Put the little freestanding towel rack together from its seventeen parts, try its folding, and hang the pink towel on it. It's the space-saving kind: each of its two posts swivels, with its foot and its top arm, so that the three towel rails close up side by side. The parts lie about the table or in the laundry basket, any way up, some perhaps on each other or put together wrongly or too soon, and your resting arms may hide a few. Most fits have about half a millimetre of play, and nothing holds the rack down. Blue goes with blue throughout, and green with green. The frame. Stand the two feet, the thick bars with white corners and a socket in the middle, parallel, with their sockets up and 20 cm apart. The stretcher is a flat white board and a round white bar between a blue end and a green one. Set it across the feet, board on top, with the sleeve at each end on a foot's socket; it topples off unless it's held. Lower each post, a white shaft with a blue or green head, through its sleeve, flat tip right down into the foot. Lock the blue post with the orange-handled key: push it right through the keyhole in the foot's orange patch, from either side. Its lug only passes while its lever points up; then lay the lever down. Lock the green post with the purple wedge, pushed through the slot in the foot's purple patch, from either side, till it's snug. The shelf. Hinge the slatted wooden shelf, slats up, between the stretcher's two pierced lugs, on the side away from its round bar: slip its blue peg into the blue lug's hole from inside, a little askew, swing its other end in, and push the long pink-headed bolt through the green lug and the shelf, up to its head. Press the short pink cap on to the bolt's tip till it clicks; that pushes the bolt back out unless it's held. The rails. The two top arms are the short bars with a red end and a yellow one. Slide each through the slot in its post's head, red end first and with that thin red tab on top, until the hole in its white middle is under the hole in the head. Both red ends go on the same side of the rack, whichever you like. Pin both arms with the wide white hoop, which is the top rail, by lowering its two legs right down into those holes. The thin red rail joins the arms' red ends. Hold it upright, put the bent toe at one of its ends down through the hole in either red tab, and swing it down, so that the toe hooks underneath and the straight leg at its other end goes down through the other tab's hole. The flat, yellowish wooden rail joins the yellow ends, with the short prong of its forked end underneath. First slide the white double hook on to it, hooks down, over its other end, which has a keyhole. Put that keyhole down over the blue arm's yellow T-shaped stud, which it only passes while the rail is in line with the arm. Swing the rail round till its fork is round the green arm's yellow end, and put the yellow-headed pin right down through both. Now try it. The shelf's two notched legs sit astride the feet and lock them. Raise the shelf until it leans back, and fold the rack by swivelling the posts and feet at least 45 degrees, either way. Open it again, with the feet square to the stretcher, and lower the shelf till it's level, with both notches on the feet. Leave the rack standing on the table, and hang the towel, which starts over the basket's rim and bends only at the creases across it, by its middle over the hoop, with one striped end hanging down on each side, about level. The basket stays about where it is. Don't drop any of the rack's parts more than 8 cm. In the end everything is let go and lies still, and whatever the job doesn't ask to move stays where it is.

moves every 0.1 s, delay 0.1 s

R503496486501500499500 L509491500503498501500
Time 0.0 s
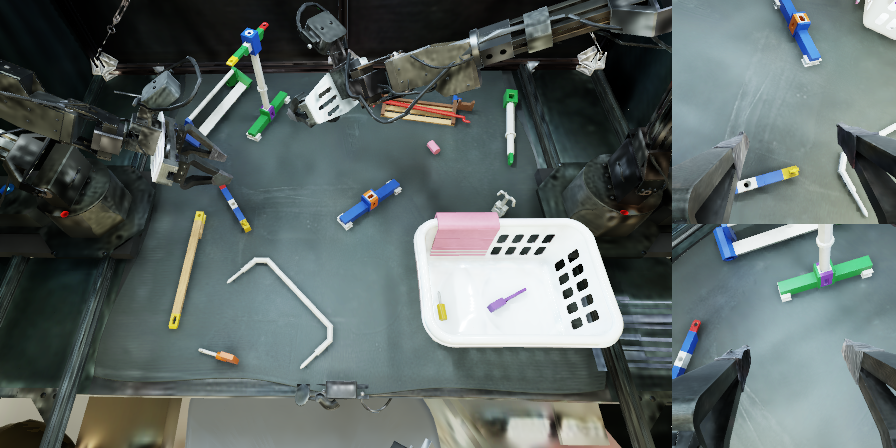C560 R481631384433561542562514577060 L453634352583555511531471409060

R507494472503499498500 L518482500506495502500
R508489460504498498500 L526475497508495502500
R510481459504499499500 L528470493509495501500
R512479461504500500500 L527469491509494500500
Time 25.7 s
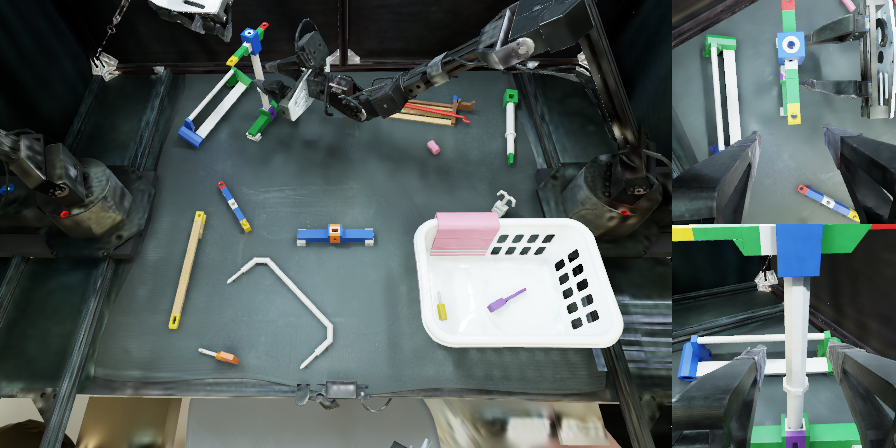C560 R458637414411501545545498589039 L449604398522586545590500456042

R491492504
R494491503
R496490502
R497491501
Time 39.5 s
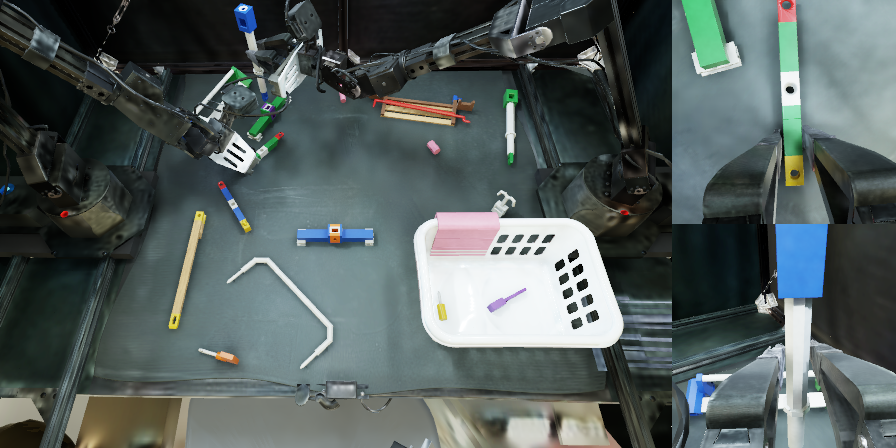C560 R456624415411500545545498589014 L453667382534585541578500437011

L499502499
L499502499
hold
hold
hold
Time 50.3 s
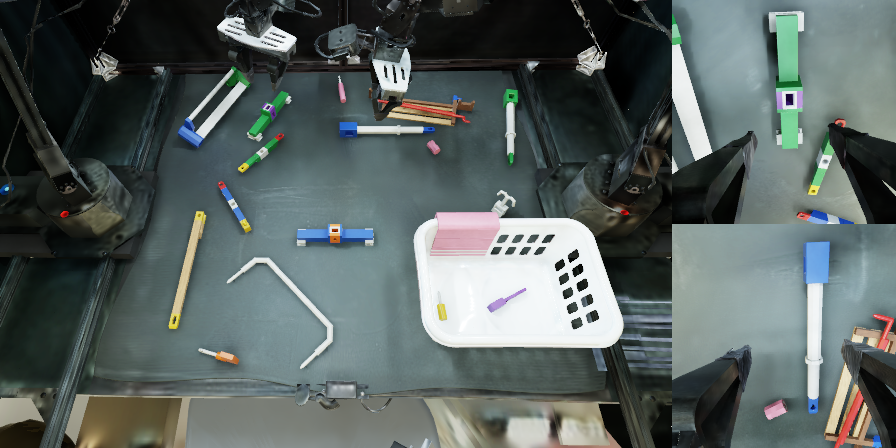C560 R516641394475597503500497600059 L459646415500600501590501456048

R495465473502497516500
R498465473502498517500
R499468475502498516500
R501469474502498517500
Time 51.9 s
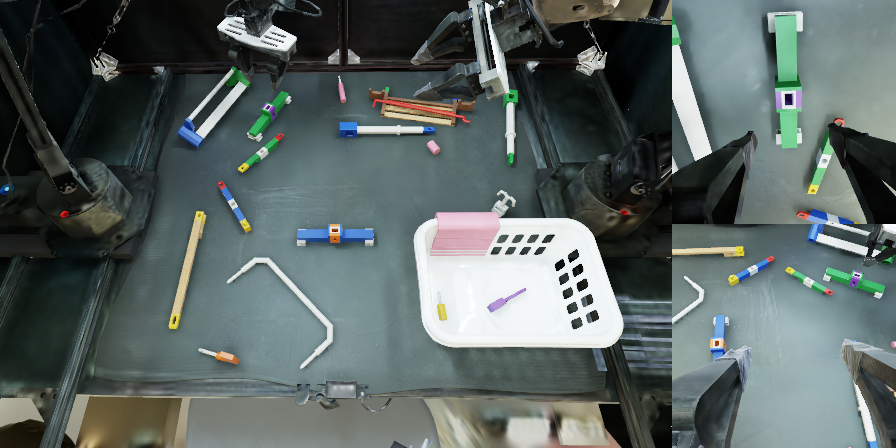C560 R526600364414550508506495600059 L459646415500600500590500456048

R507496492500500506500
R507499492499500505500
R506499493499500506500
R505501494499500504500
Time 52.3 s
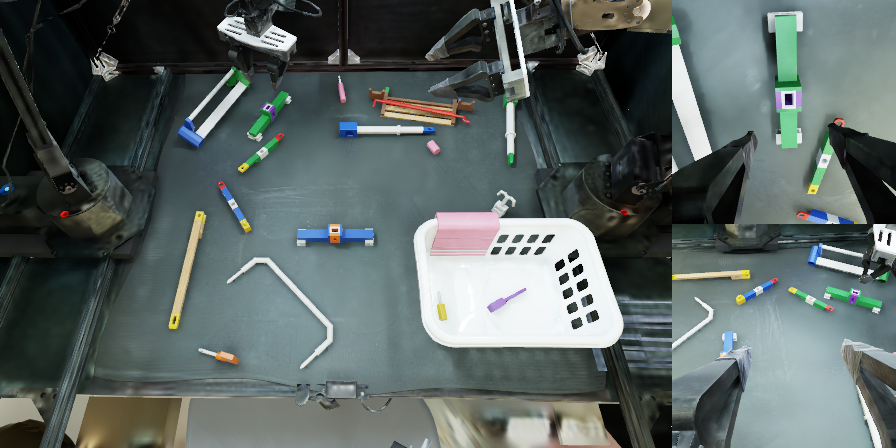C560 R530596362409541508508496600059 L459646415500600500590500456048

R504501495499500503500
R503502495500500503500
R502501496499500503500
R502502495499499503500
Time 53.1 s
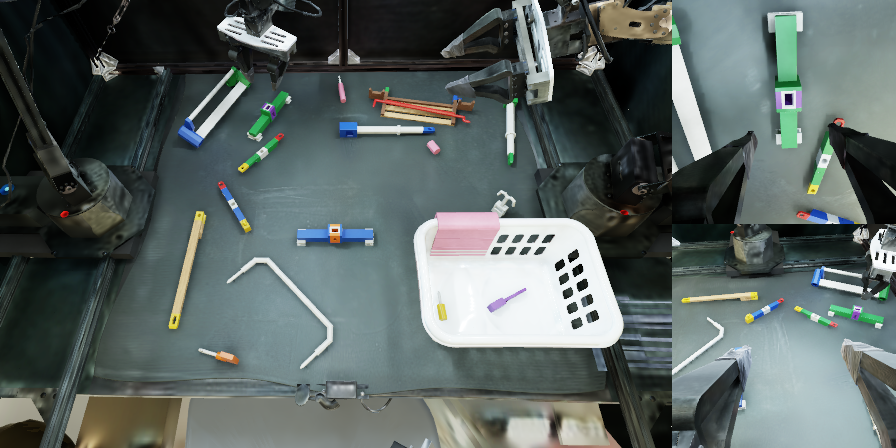C560 R534592359405531508508498600059 L459646415500600500590500456048

R497507501
R497507501
R497508501
R498505500
R499503500
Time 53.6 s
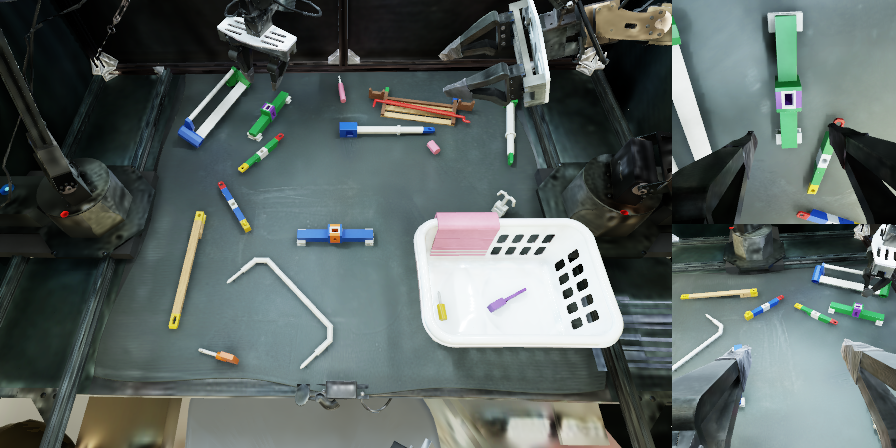C560 R533594359406532508508498600059 L459646415500600500590500456048

hold
hold
hold
L499515499
L500527499
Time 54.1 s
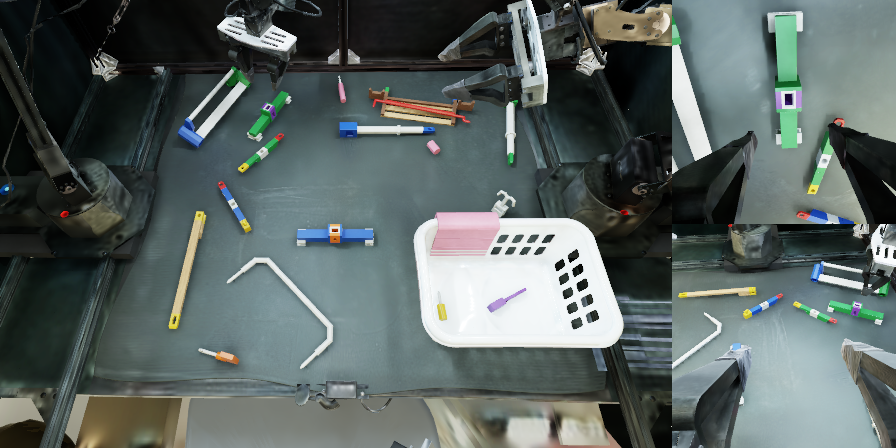C560 R533594360406533508508498600059 L459646415500600501590500456048

L499533498
L497532497
L497529497
L496525497
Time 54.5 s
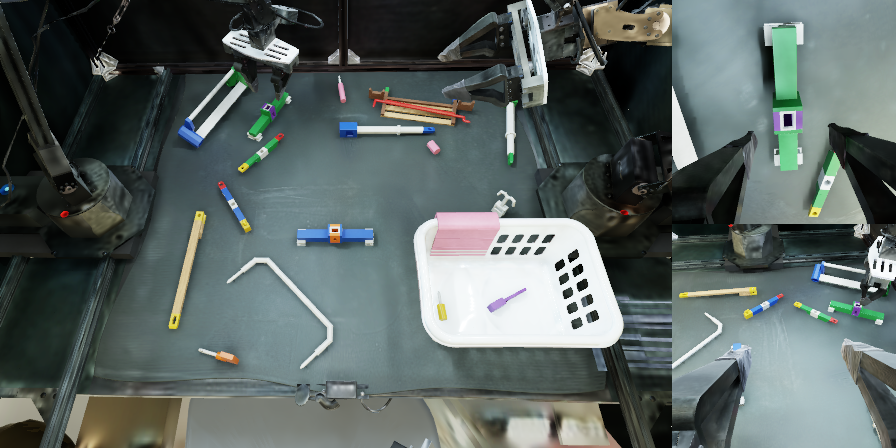C560 R533594359406533508508498600059 L460654416501600502590500456048

L497522496
L496519496
L496514497
L496513496
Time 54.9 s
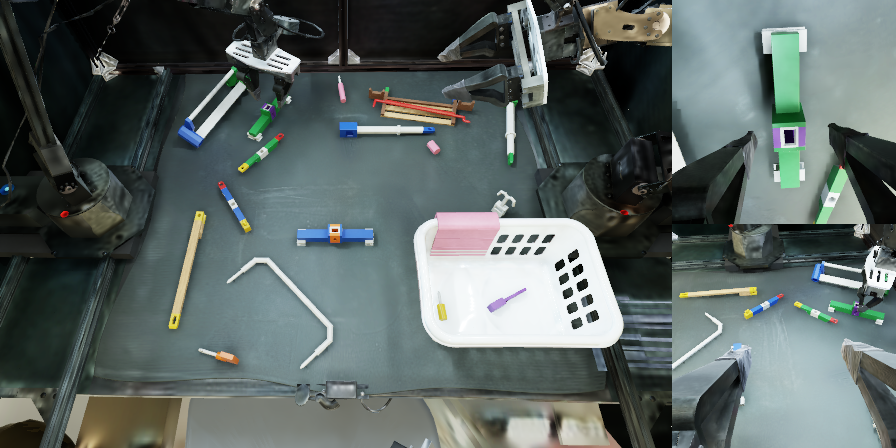C560 R533594359406533508508498600059 L460659416501600502590499456048

L496514497
L496516496
L496515497
L495514496
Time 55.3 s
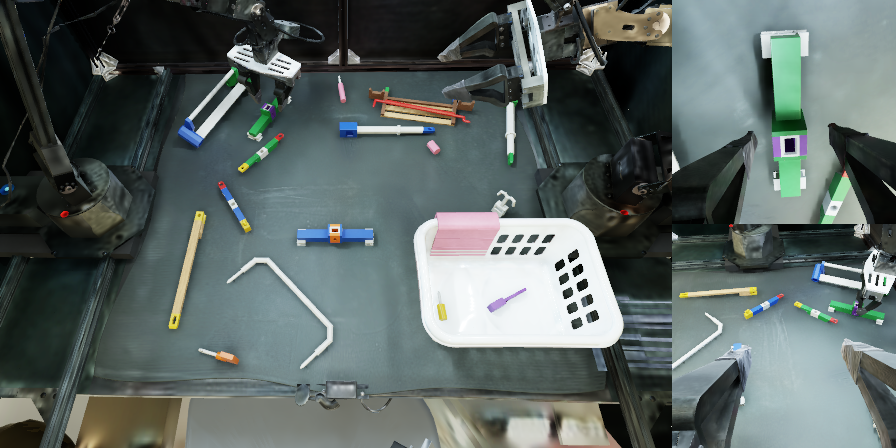C560 R533594359406533508508498600059 L460662416501600501590499456048

L496510496
L495508497
L495507497
L496507496
L496507497
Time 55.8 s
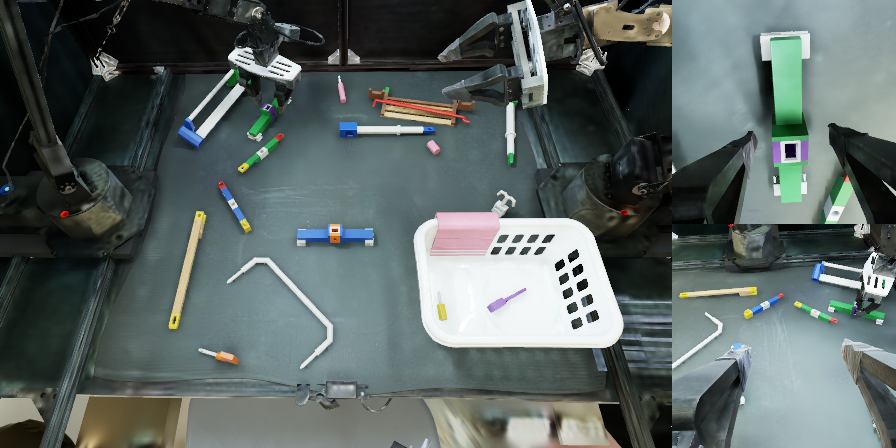C560 R533594359406533508508498600059 L460663416501600501590499456048

L496505498
L498503498
L499502499
hold
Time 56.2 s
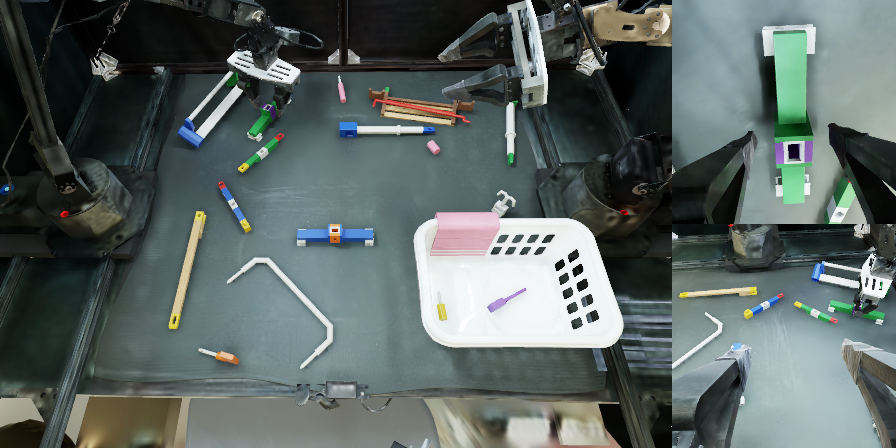C560 R533594359406533508508498600059 L459664415500600500590500455048

hold
hold
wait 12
L499500499500501500460
L500499500500501500460
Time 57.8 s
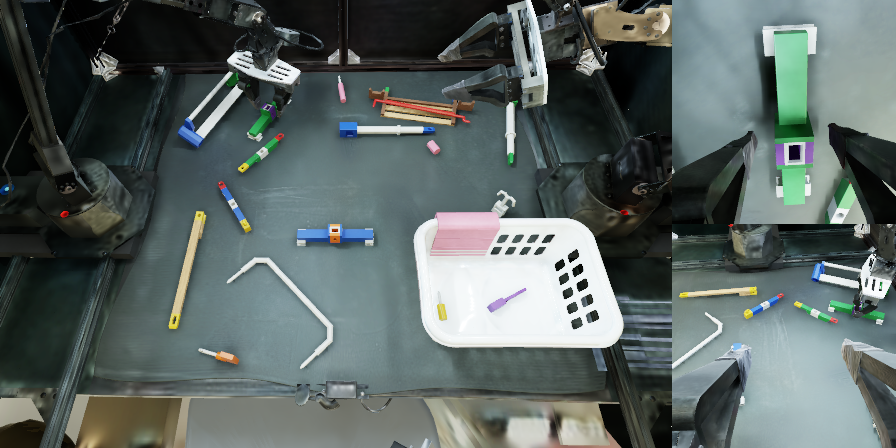C560 R533594359406533508508498600059 L459665415500600500590500455042

L500500501500500500466
L500500500500500500478
L500499500500500500478
L500500500500500500478
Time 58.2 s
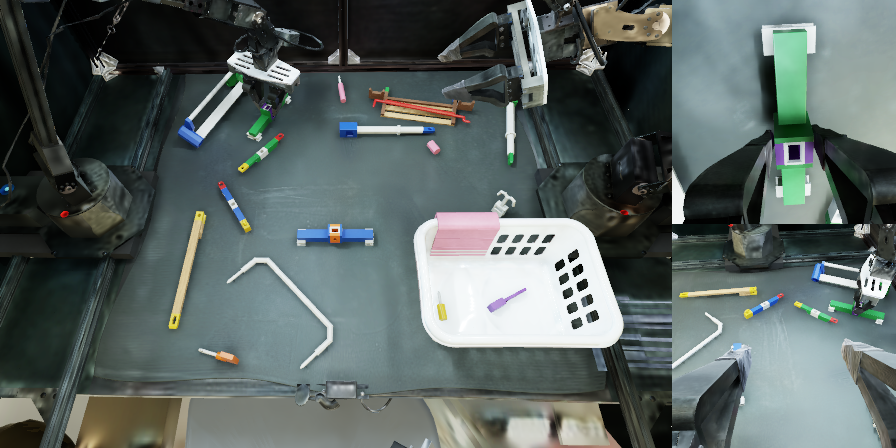C560 R533594359406533508508498600059 L459665415500600500590500455024

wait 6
L501486500
L501473500
L504456500501502499490
L508445499502503498490
L518458487502508498490
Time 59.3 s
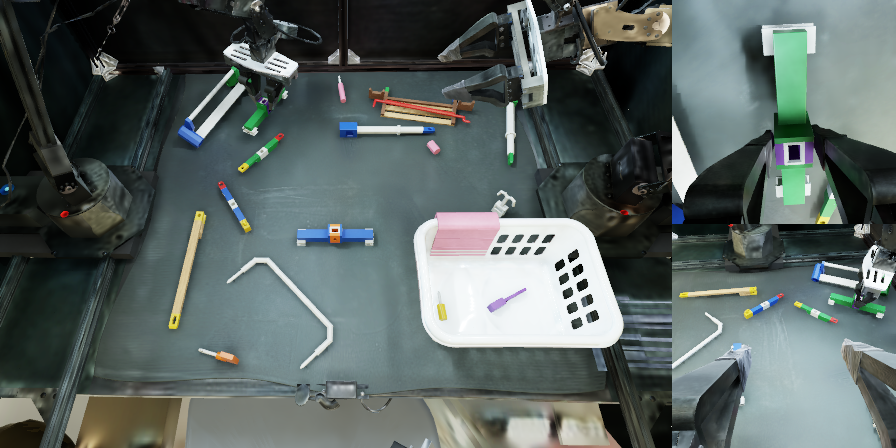C560 R533594359406533508508498600059 L458657414498600499589502455024

L527475476502513497490
L531487471502516497490
L533490470501518497490
L532492471501519498490
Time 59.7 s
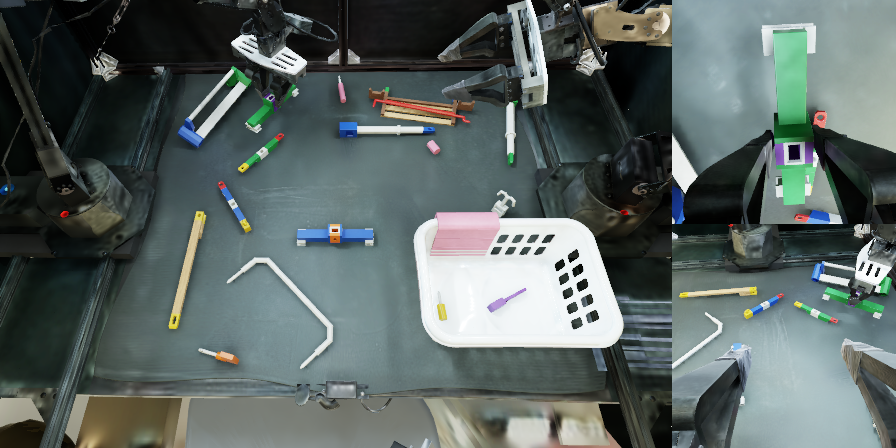C560 R533594359406533508508498600059 L465651406498600499582501442024

L525494479501514498490
L525499481500515499490
L526501483500519499490
L529501483500522499490
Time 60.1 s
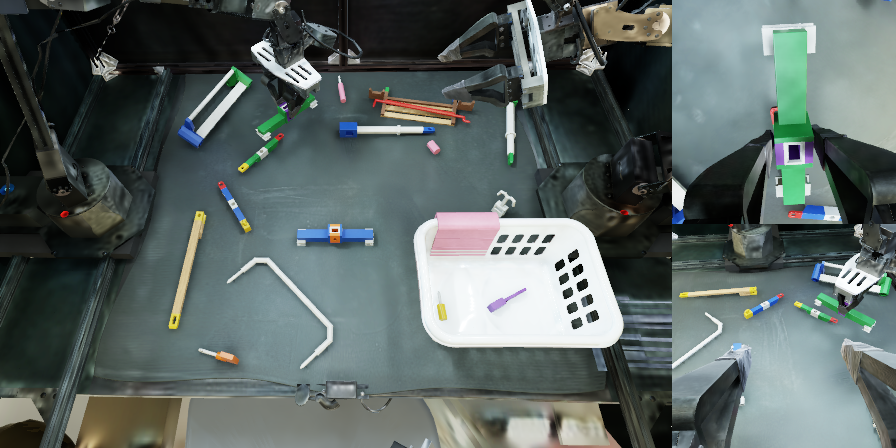C560 R533594359406533508508498600059 L473650399499600500568501427024

L531501482500523498490
L531501484500522498490
L529502487500522499490
L528502488501522499490
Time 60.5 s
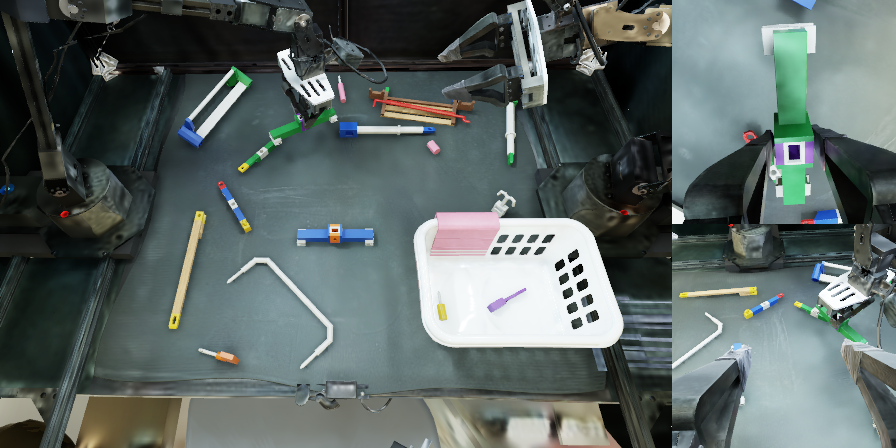C560 R533594359406533508508498600059 L482652394499600500545500411024

L528502488500522499490
L528503488500522498490
L527503488500521498490
L521501490500515498490
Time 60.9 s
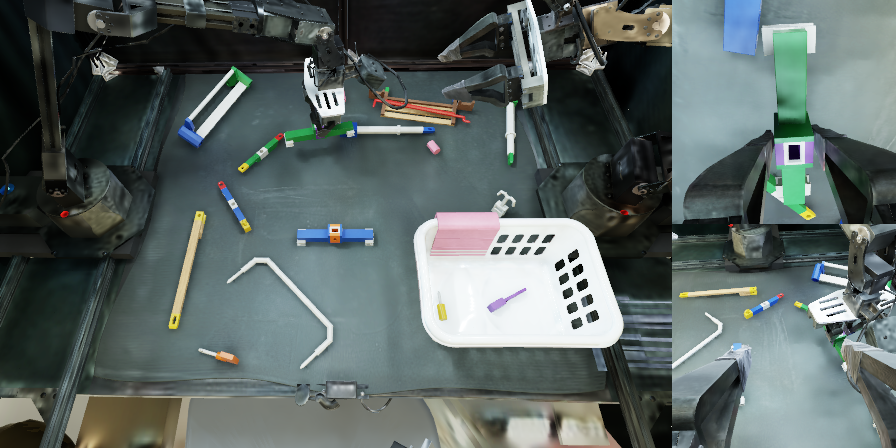C560 R533594359406533508508498600059 L490655391498600500519500402024

L515504493500509498490
L511507495500506498490
L510507496500505498490
L510505496500504498490
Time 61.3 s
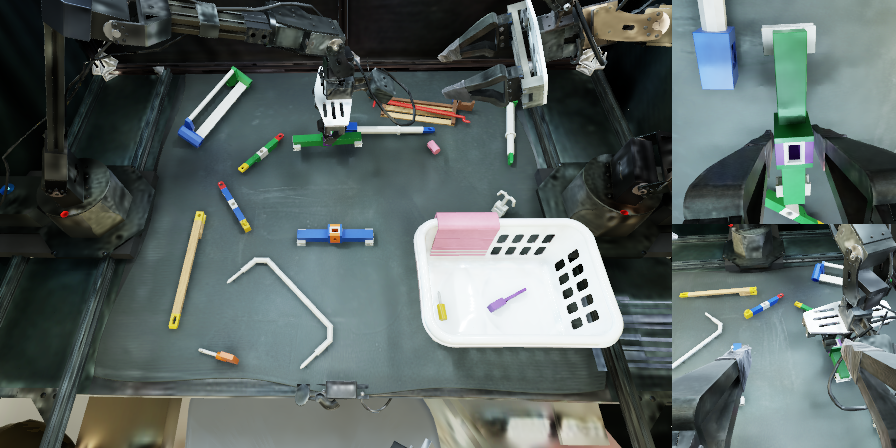C560 R533594359406533508508498600059 L493658389498600500508500400024

L510504495500504498490
L510503495500504498490
L510503496500504498490
L510503496501504498490
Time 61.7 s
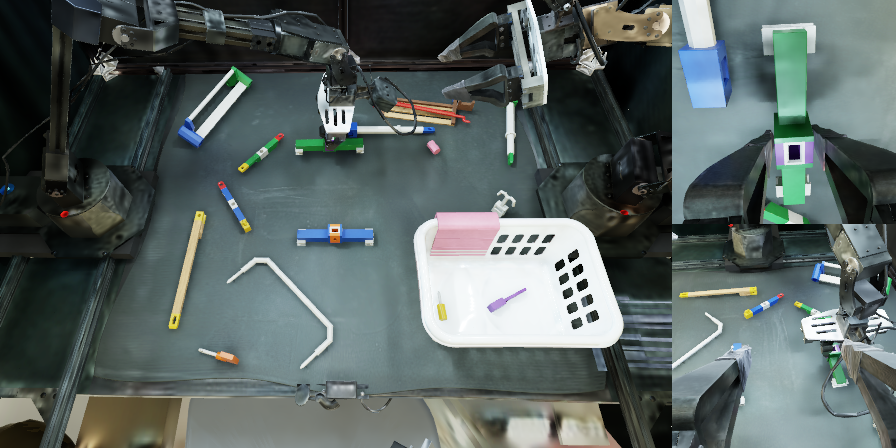C560 R533594359406533508508498600059 L494661388498600500504500400024

L509501497501502498490
L508497497
L507495498
L506496499
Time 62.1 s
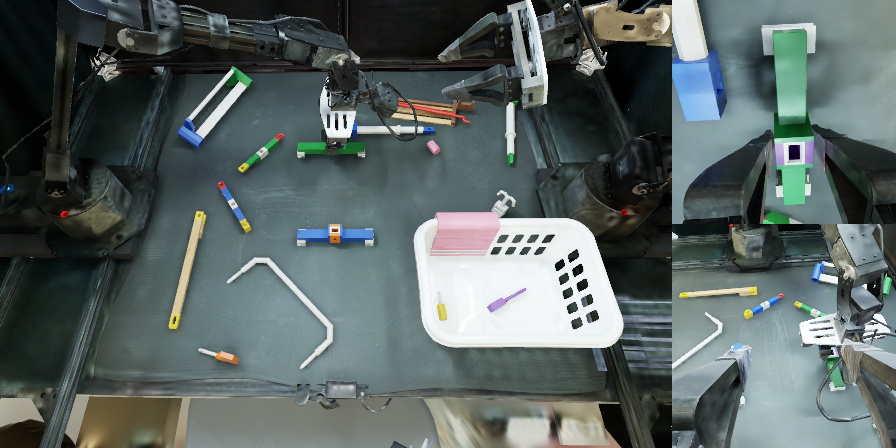C560 R533594359406533508508498600059 L495663388498600500502500400024

L507494498
L507495498
L505496498
L503498498
L501498500
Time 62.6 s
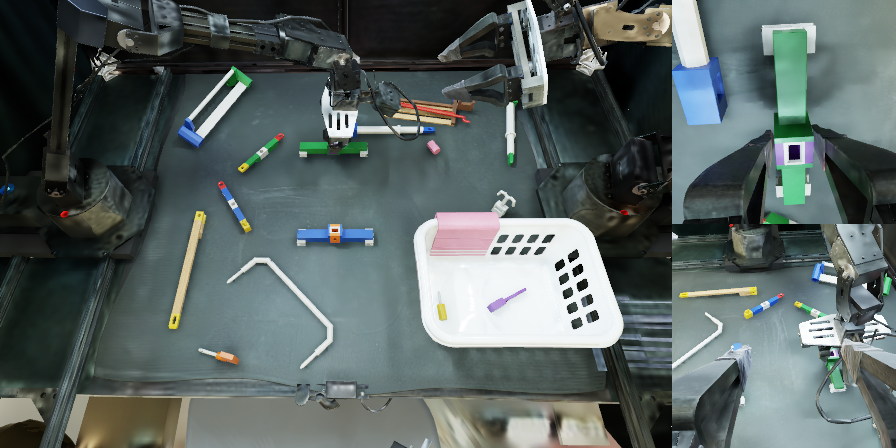C560 R533594359406533508508498600059 L496662387499600500501500400024

hold
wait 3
R500500500500501500460
R500500500500500500460
R499499499501500500470
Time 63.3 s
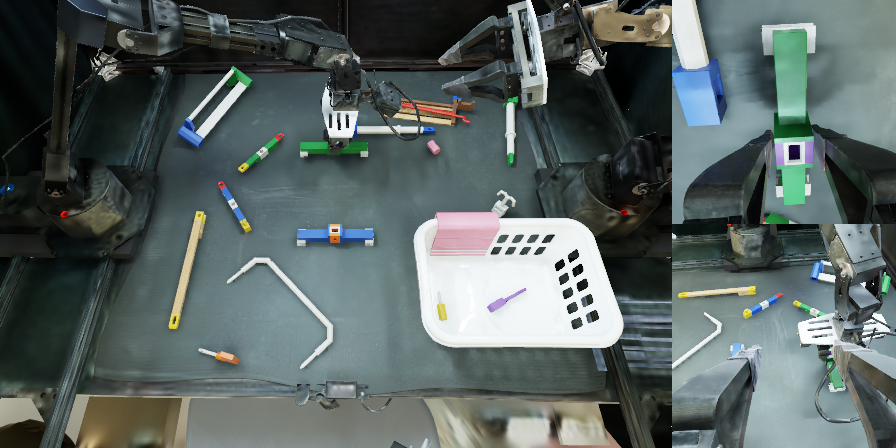C560 R533594359406533508508498600037 L496662387499600501501501400024

R500500500500500500489
hold
hold
hold
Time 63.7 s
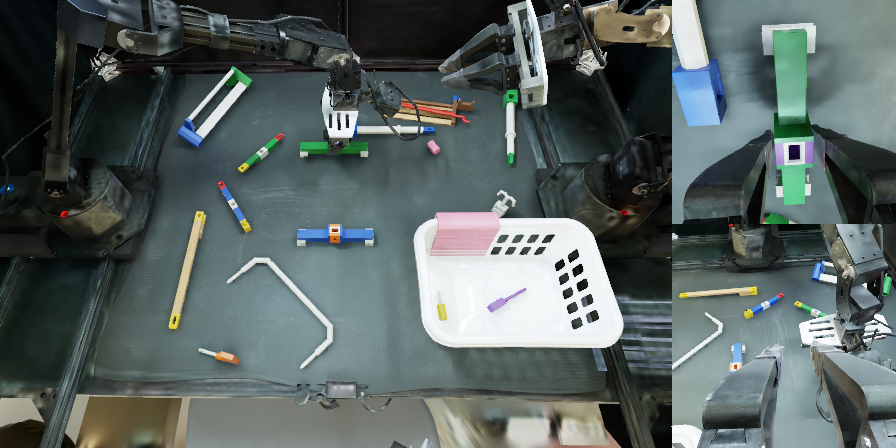C560 R533594359406533508508498600017 L496662387499600501501501400024

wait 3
L502502499
L503505499499501499490
L503506498
L502508499
L500511499
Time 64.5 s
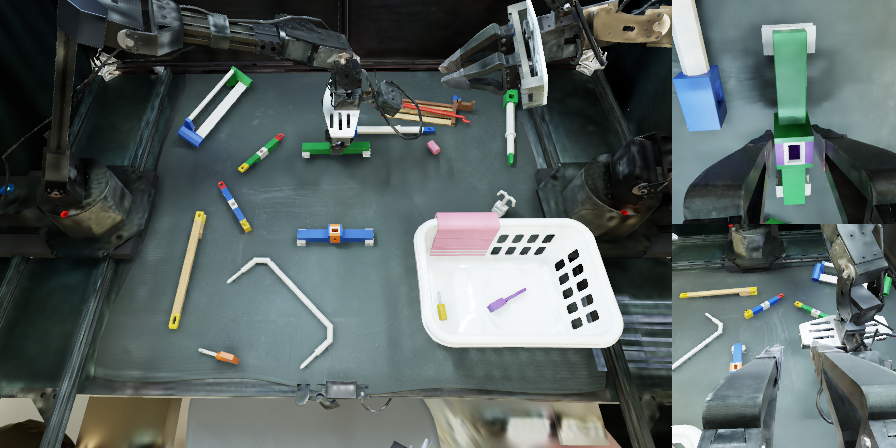C560 R533594359406533508508498600017 L497662387501600500501500400024

L499510499
L498509499
L497510499
L497510499
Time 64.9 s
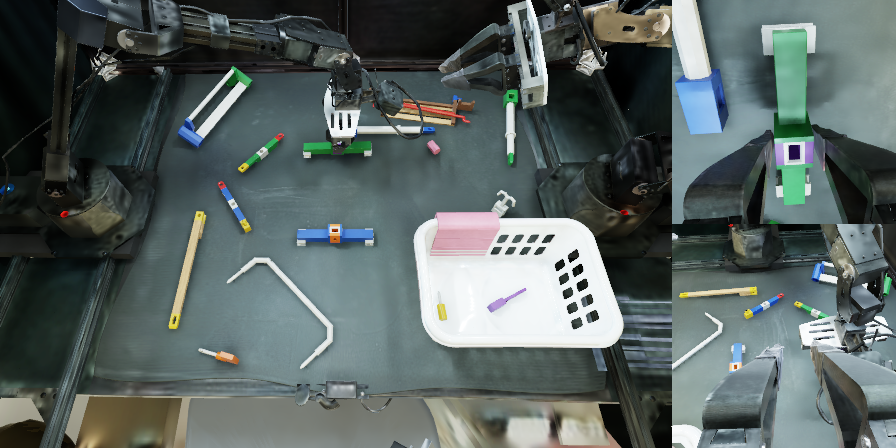C560 R533594359406533508508498600017 L498662387502600500501500400024

L498507499
L498505499
L499503500
L499502500
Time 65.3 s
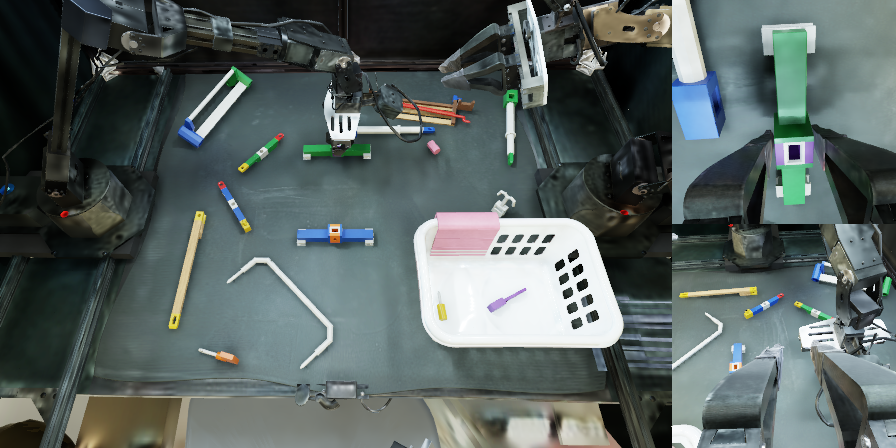C560 R533594359406533508508498600017 L498664387501600500500500400024

L499502500
hold
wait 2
L499500500500500500514
L500500499500500500510
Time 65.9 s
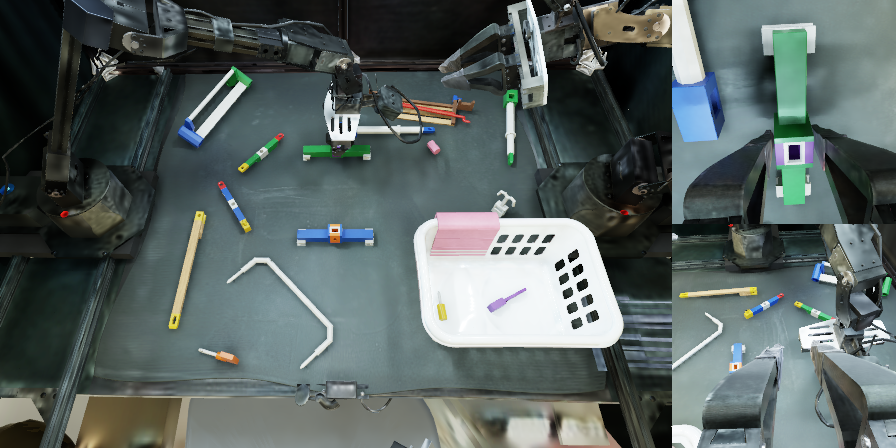C560 R533594359406533508508498600017 L498664387501600500500500400024

L500500500500500500508
hold
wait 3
L499488500
L500475500
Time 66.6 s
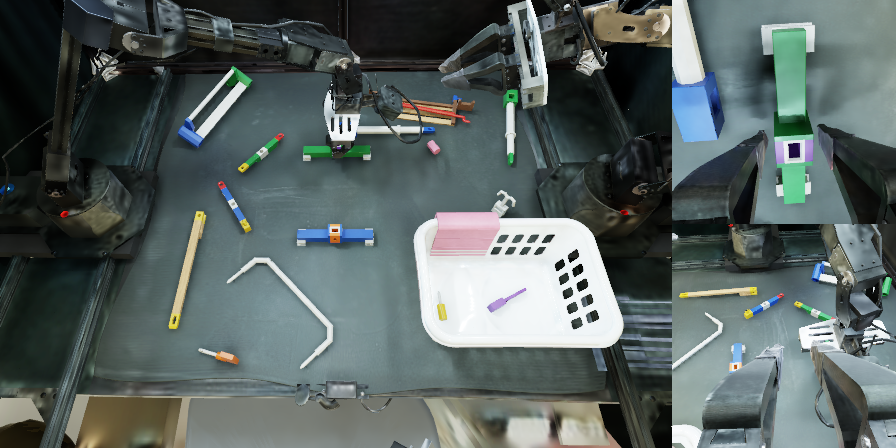C560 R533594359406533508508498600017 L497664387500600500500500400033

L498461503500499499500
L499449507500497497500
L490456518499493495512
L481467528498489495512
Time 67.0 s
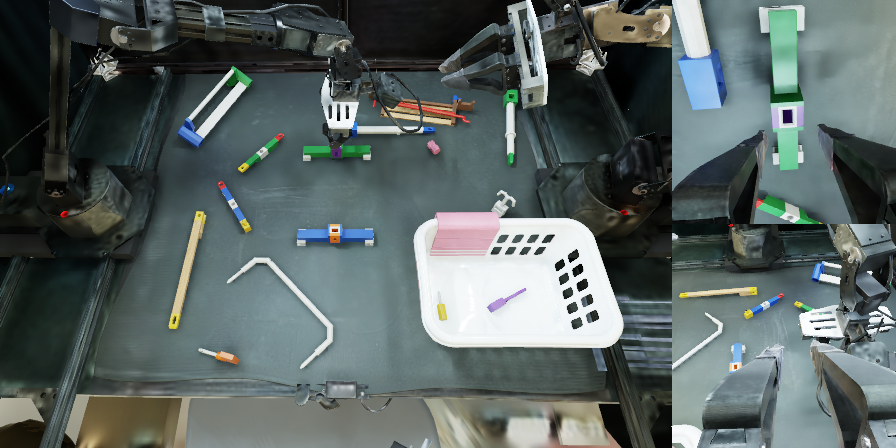C560 R533594359406533508508498600017 L496655387499600498501498400036

L475476534498487495508
L471482533498486495500
L470484529498486495500
L470484527498486494500
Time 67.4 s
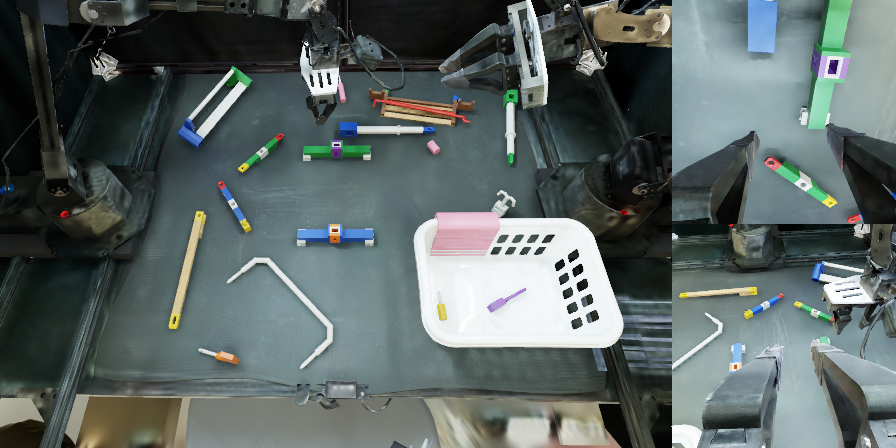C560 R533594359406533508508498600017 L487648397504600496516495401045

L468486526498485494500
L466487525498484494500
L467489523497485495500
L466490521498485495500
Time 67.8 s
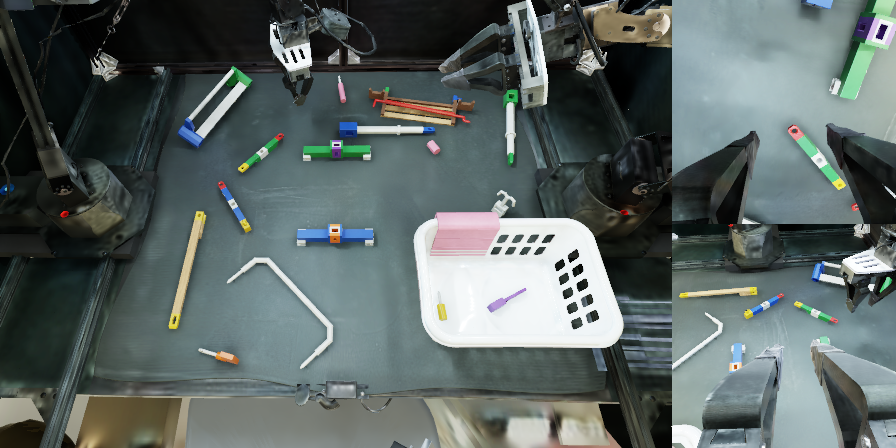C560 R533594359406533508508498600017 L476644406511599494531491405045

L465491519498484494500
L468491517499485495500
L466493516498484495500
L464494514498484494500
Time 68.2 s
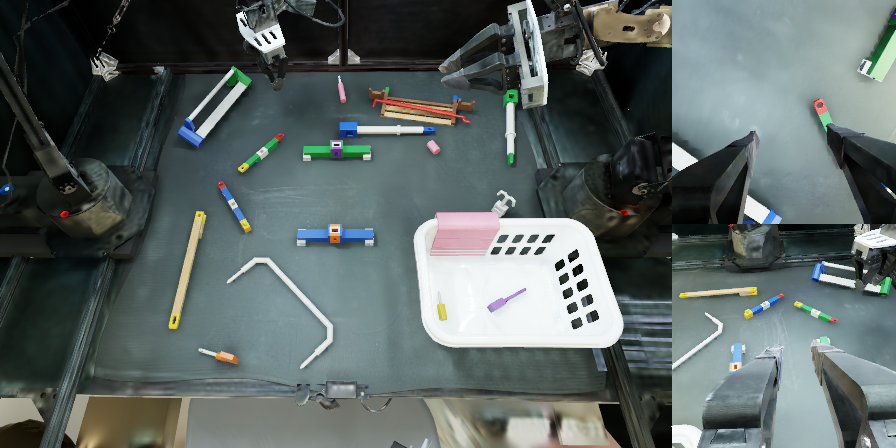C560 R533594359406533508508498600017 L464641412518598495546487412045

L467494512499486495500
L466495512499484495500
L464496509499484495500
L469498507499486496500
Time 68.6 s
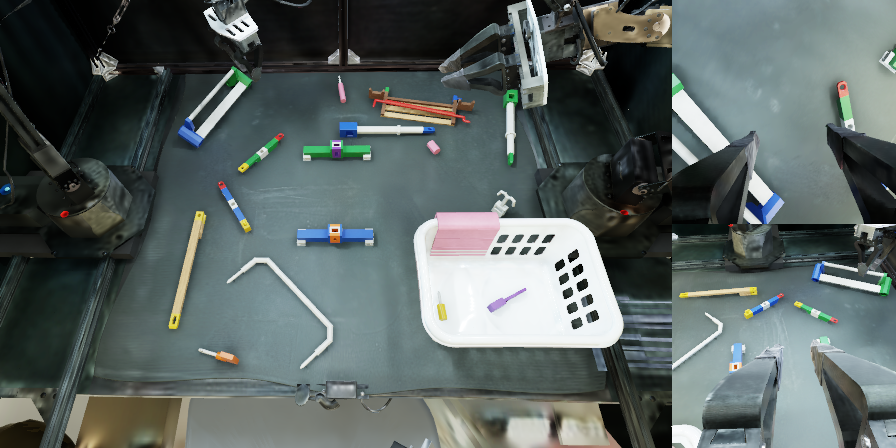C560 R533594359406533508508498600017 L452640416524597497560482422045

L467498507500484495500
L464499504499483495500
L470500504499485496500
L471501503499485496500
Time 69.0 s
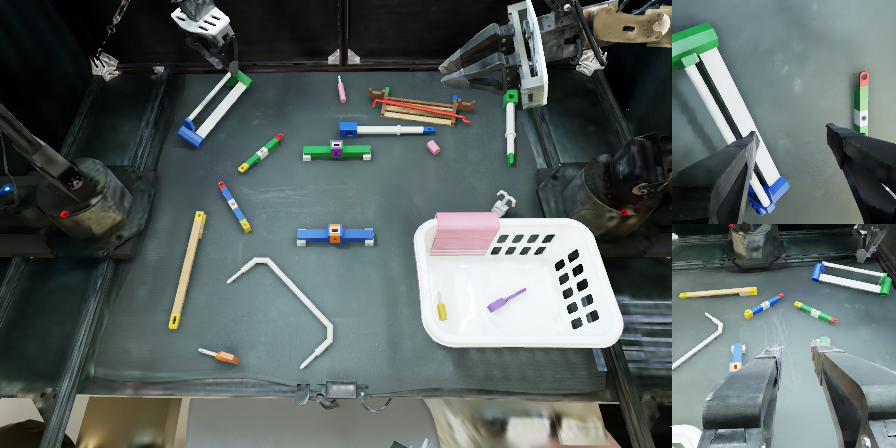C560 R533594359406533508508498600017 L441639418530595501572479434045

L473502500500486496500
L473502500499486496500
L481503501499490497500
L484504500499492498500
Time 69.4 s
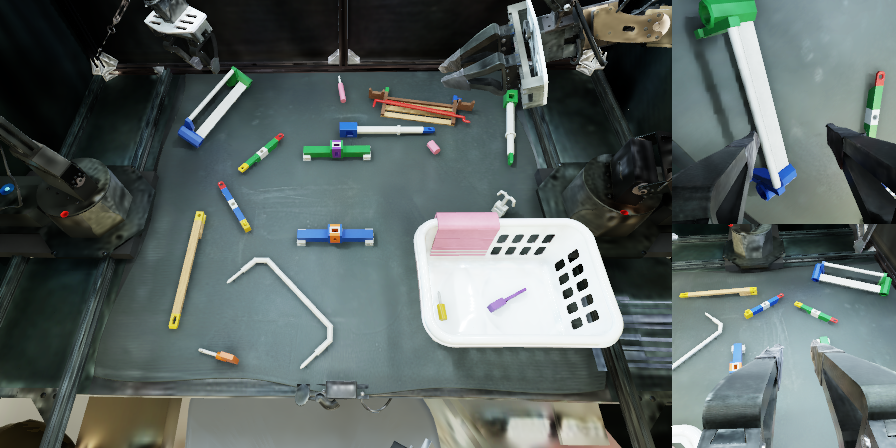C560 R533594359406533508508498600017 L432638419534594506580475445045

L487504498499493498500
L486504498499493498500
L487504499499493499500
L489504499499494499500
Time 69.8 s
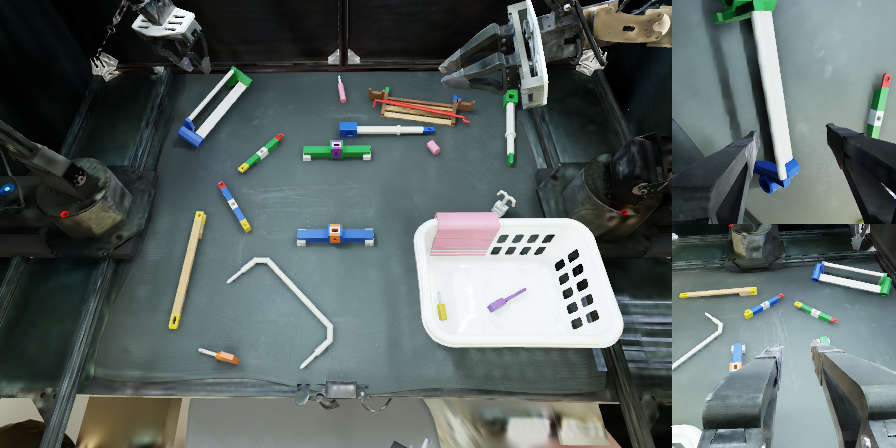C560 R533594359406533508508498600017 L427639418535593509583473452045

L490504499499495499500
L491503499499494499500
L491504499499494499500
L493504499499496499500
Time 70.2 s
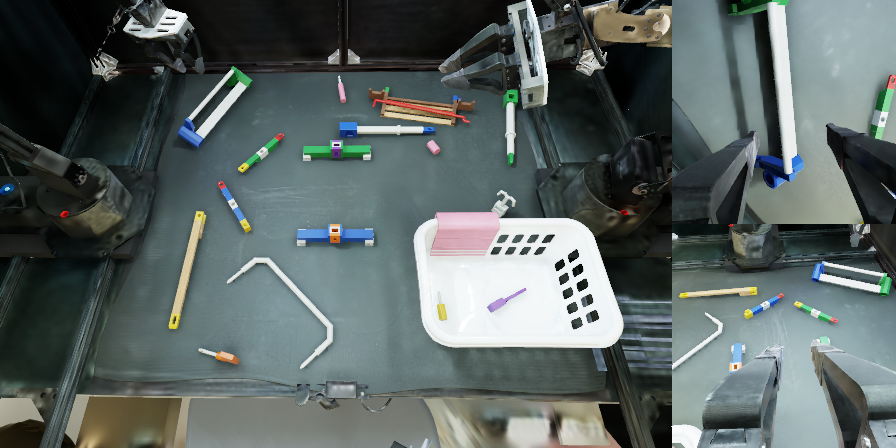C560 R533594359406533508508498600017 L424639418536593511585472456045

L496503500499497499500
L498503500
L498504499
L499503500
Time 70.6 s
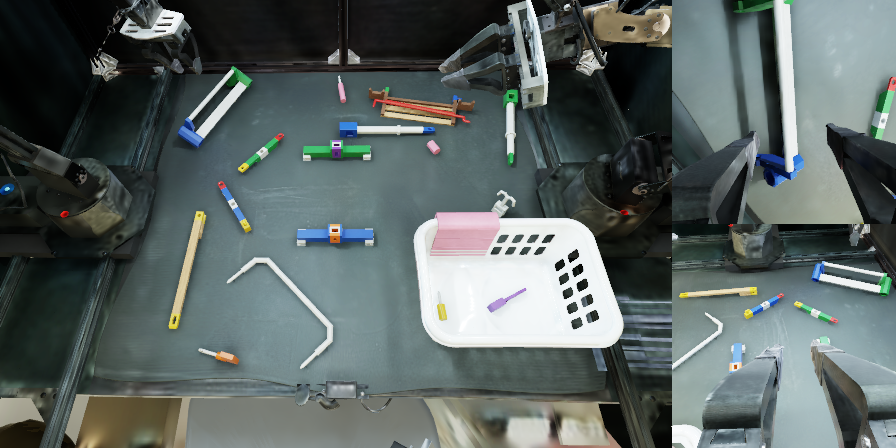C560 R533594359406533508508498600017 L423639418536592512586472458045

L498504500
L499503500
L499503500
L499503500
L500502500
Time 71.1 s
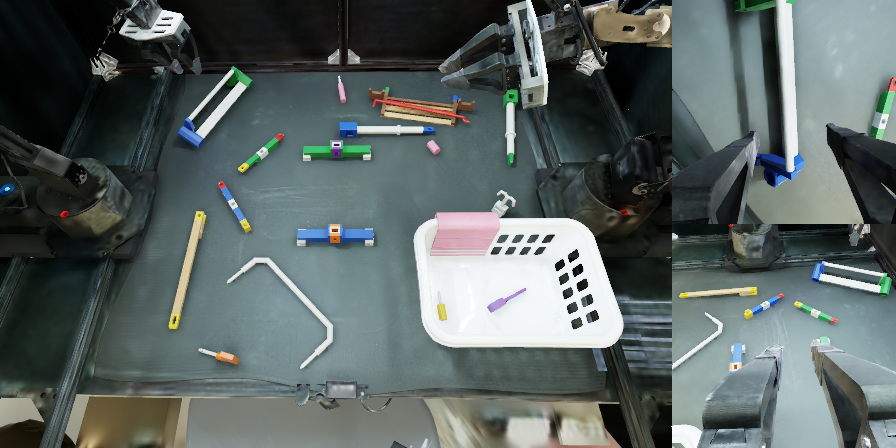C560 R533594359406533508508498600017 L423639418536592512586471459045

hold
hold
hold
hold
L505514502500500500486
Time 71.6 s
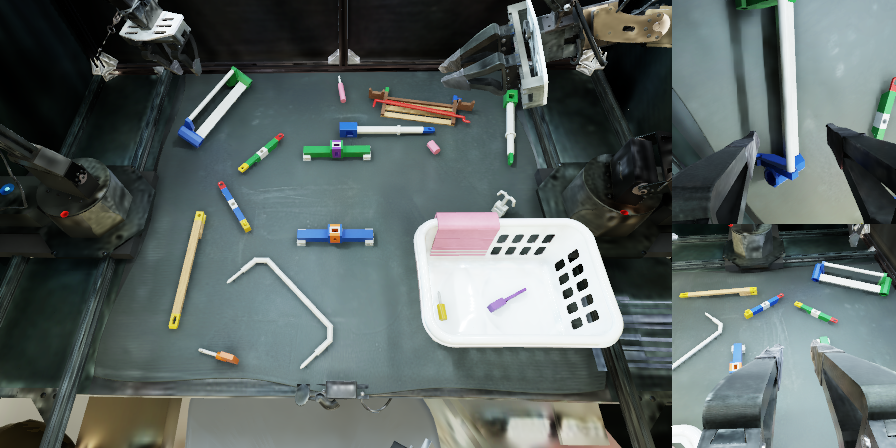C560 R533594359406533508508498600017 L423640418536592512587471459045

L509525503500500500486
L512527502500501500492
L512524501
L510520500
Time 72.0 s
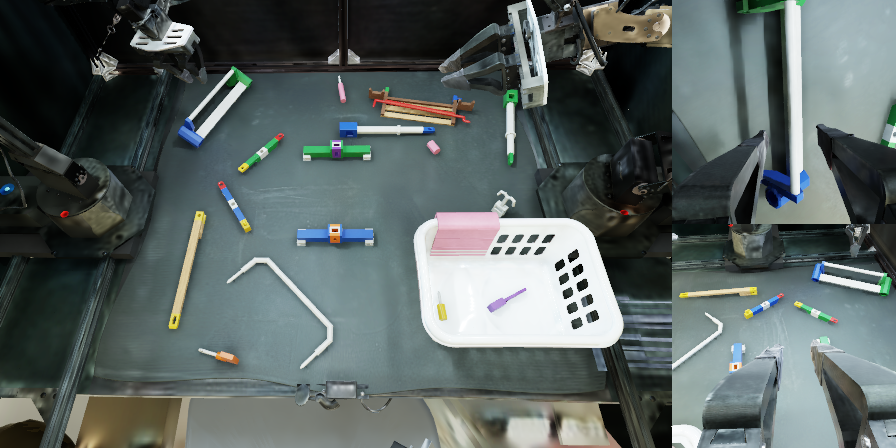C560 R533594359406533508508498600017 L425647419536592512587471460032

L508516500
L507514500
L506511499
L504507499
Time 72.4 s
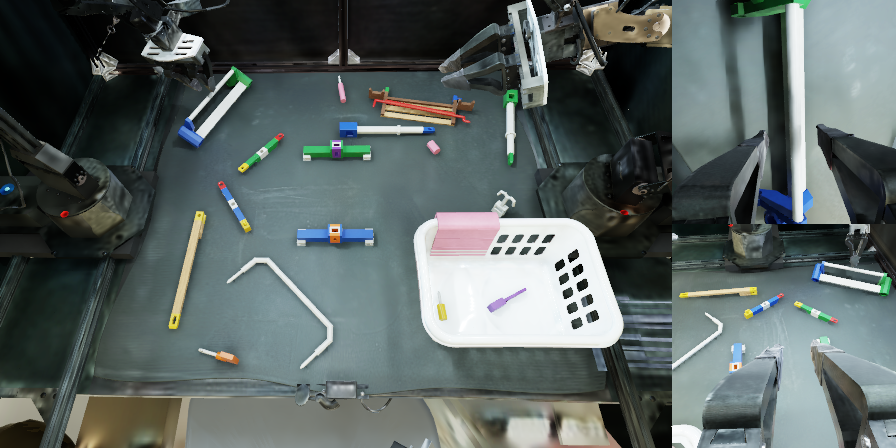C560 R533594359406533508508498600017 L427653420536592512587471460032

L504506498
L504507498
L505508498
L505508499
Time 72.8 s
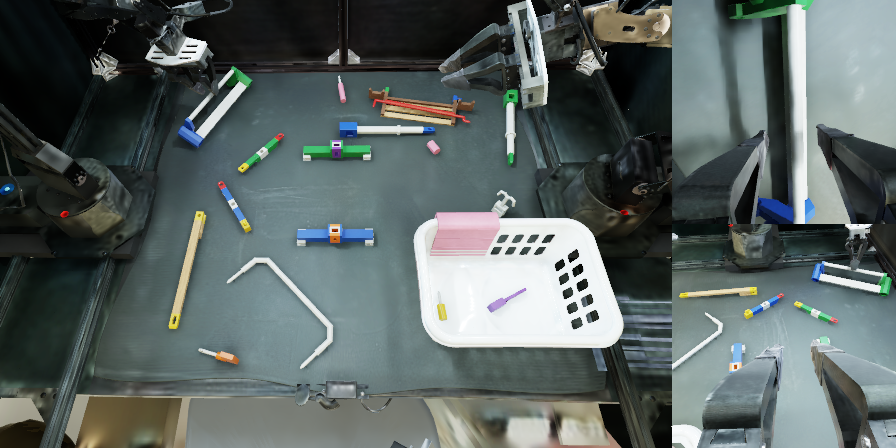C560 R533594359406533508508498600017 L428655420536592512587471460032

L504506499
L503503498
L502501497
L502500498
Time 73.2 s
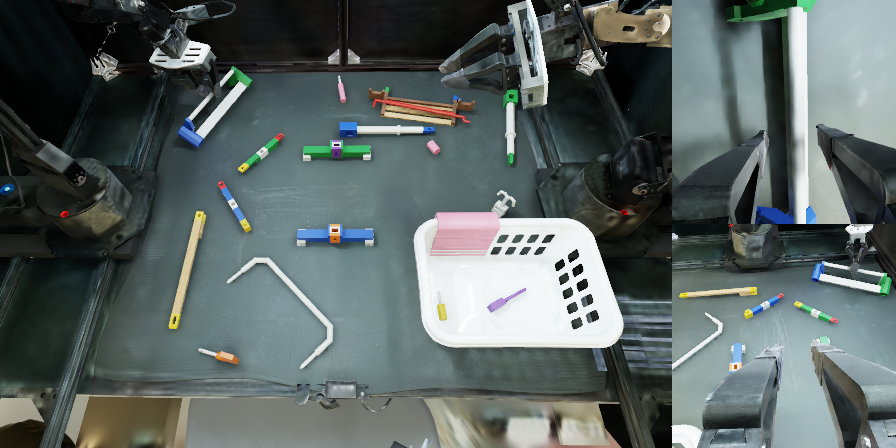C560 R533594359406533508508498600017 L429657420536592512587471460032

L502500498
L502500498
L502500498
hold
hold
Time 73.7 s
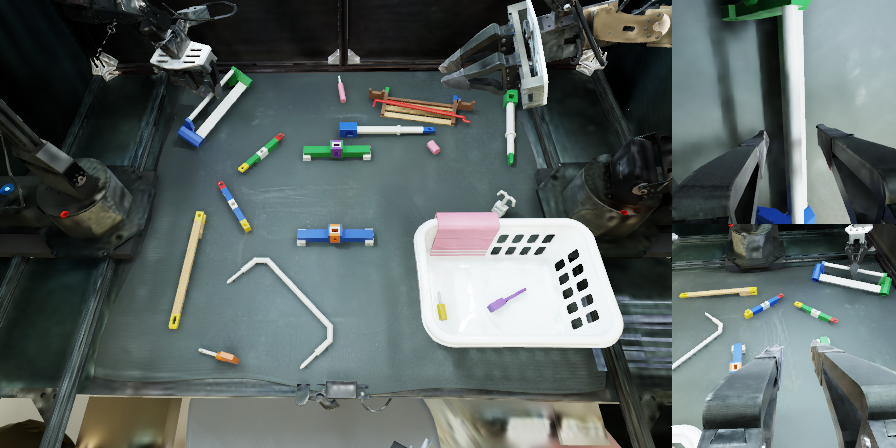C560 R533594359406533508508498600017 L429657420536592511587471459032

hold
hold
L499500500500499500468
L500499500500499500468
L500499500500500500482
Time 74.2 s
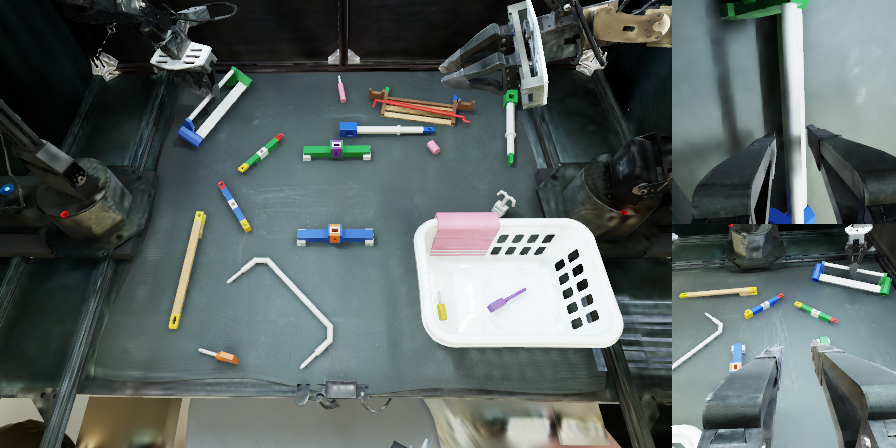C560 R533594359406533508508498600017 L429657420536592511587471459013

L500499500500500500495
L500499500501500500495
L500499500501500500495
R495501501493502497519 L500486501
R491503501486503494519 L501473501
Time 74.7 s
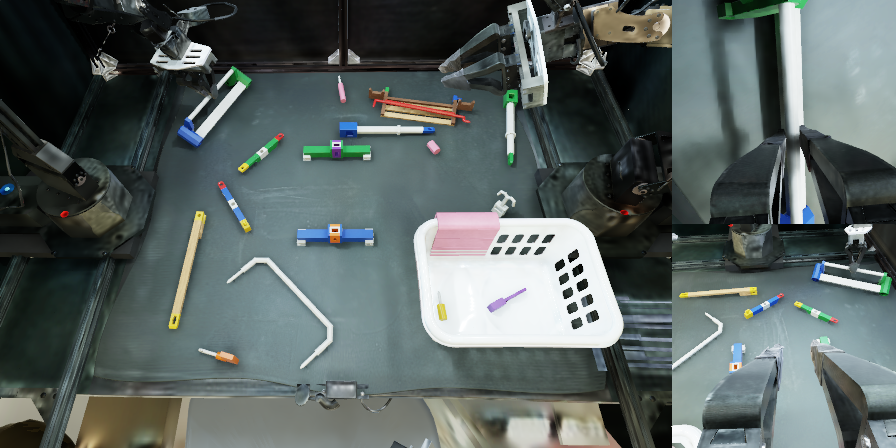C560 R533594359406533508508499600020 L429657420536593511587471459006

R489502502483504493511 L505460503502499499495
R489501503483505493500 L510454507504499498495
R491499503488504495500 L509463507504499498495
R493498503490503496500 L522476508507498496495
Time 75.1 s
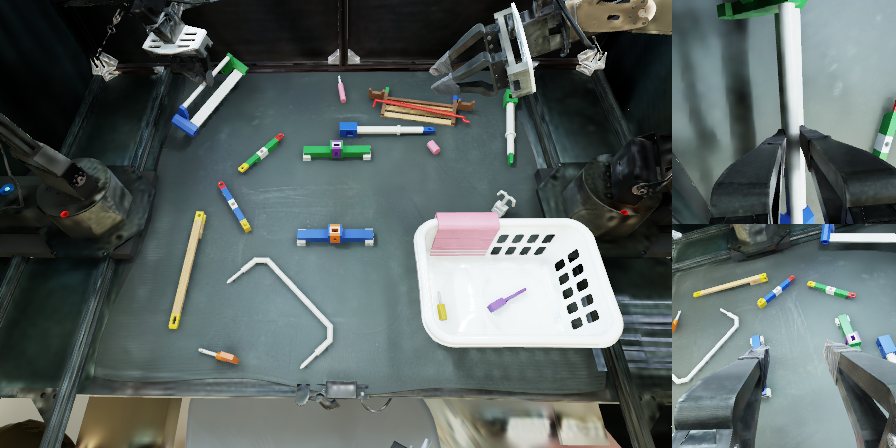C560 R530596359410543505514518597035 L430646419536593512587471460006

R493498503490504496500 L534486510509496494495
R493499504489505495500 L544489510512495492495
R494498502493503497500 L533492508509497494495
R495498503493503497500 L532492505508497493495
